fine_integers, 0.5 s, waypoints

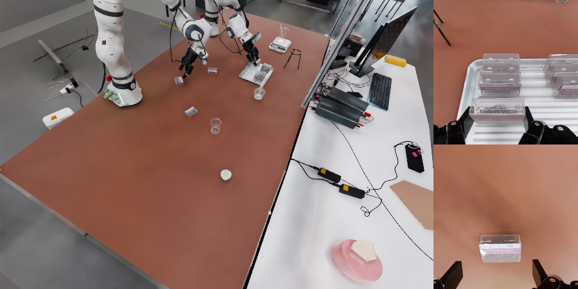R 167 -205 61, -33 -38 -87, 75 -66 0, 89. L 554 231 52, 70 -2 -72, -3 -100 0, 67. Camera 860 -1152 860, -22 55 -81, 89 46 7
16745,-20485,6090,25893,11672,-6938,8894,55367,23105,5229,28976,-376,11789,6722

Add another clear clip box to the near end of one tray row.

16869,-20229,5809,25848,11705,-6943,8935,55370,23052,5155,29013,-361,11730,2733
